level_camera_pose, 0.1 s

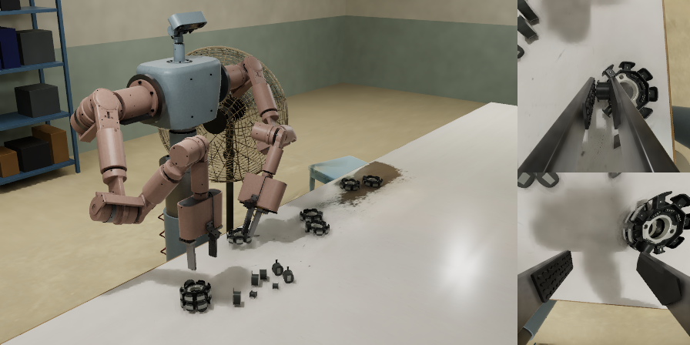R -156 760 1383, 0 100 -2, -56 -2 -83, 82. L -35 794 1622, -33 84 -44, -80 0 60, 17. Camera 851, 0 34 94, 100 0 0
R461690596500600498444498417082 L491699656467584456420500560017

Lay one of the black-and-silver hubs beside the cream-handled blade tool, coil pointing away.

L491701656467584456420500560000
